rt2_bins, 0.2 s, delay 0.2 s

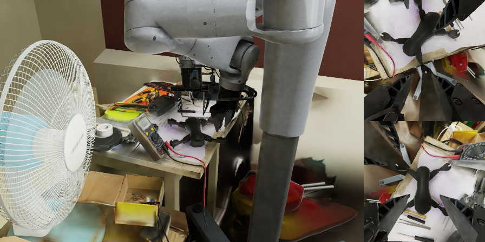R 283 -55 85, -11 23 -97, 89 45 1, 68. L 165 -9 76, 15 -5 -99, -37 -93 -1, 42. Camera -40 890 603, 31 -82 -48, -93 -36 0

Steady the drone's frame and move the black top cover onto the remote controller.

0 127 129 123 128 128 128 50 129 127 123 128 128 129 125
